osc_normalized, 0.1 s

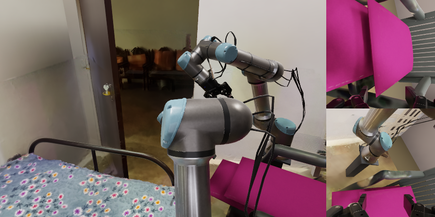R 281 -120 423, -62 -39 -69, -78 20 59, 66. L 266 77 191, -85 -3 -53, -53 10 84, 66. Camera 40 801 770, 52 -76 -40, -83 -56 0

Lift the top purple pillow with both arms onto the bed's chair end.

[-0.016, -0.013, -0.181, 0.088, 0.074, -0.067, -0.50, -0.013, -0.023, -0.008, 0.014, 0.021, 0.011, -0.50]
